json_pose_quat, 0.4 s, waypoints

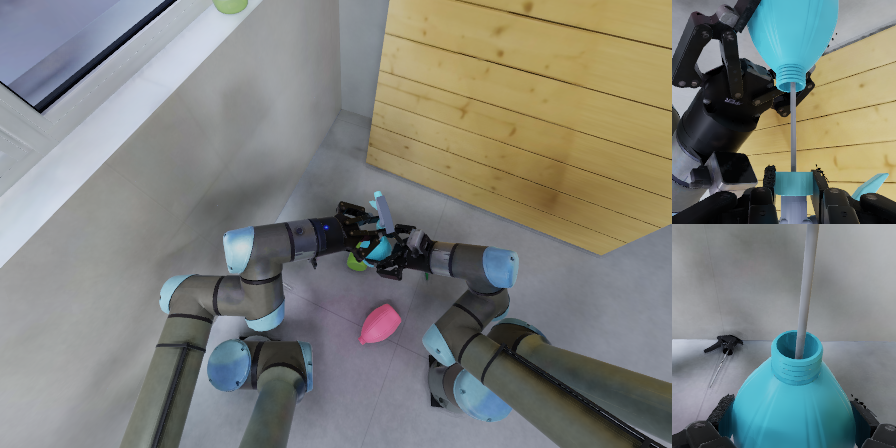R 318 -36 263, 29 79 -55, 94 -34 1, 81. L 316 -40 412, 40 -84 -37, 90 43 1, 28. Camera 59 15 965, 41 7 -91, 9 -99 -4
{"right": {"position": [0.318, -0.036, 0.263], "rotation": [0.270, -0.719, -0.507, -0.391], "gripper": 0.081}, "left": {"position": [0.316, -0.040, 0.412], "rotation": [0.478, 0.445, 0.697, -0.297], "gripper": 0.028}}

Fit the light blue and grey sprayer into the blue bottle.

{"right": {"position": [0.317, -0.036, 0.272], "gripper": 0.042}, "left": {"position": [0.316, -0.040, 0.401], "rotation": [0.478, 0.444, 0.697, -0.298], "gripper": 0.000}}
